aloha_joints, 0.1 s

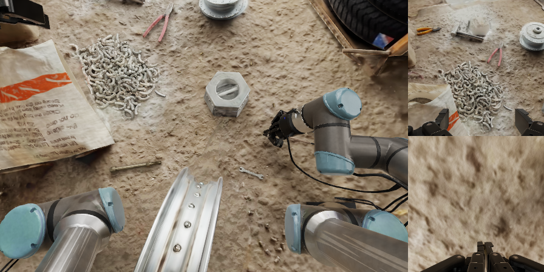R joints 87 -97 150 -147 -73 -78, 308 -222 38, 7 29 -96, -97 26 1, 5. L joints -75 -54 -112 -74 82 -168, 382 343 450, 51 0 -86, 1 -100 1, 88. Camera 72 3 770, 29 0 -96, 2 -100 0
[-1.313, -0.942, -1.952, -1.295, 1.436, -2.924, 1.00, 1.516, -1.687, 2.626, -2.565, -1.273, -1.356, 0.06]

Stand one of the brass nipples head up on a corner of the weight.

[-1.313, -0.942, -1.952, -1.295, 1.436, -2.924, 1.00, 1.621, -1.664, 2.485, -2.358, -1.386, -1.193, 0.00]
